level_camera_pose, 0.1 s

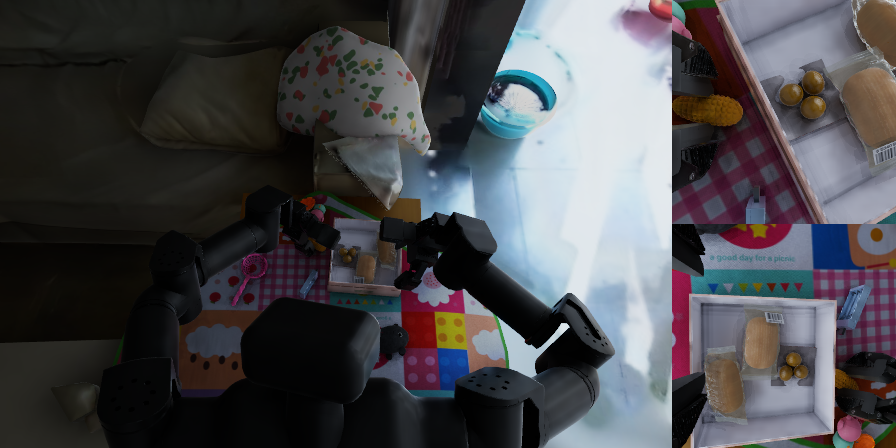R 161 1183 458, -36 93 3, 7 0 100, 82. L -40 1286 567, 25 96 9, -50 21 -84, 23. Camera 1307, 1 90 44, 100 -1 0
R540796364464593503507500600082 L490821392525596509450521416023

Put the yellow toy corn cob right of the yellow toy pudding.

R540796364464593503508500600082 L490817392525596509451521415000
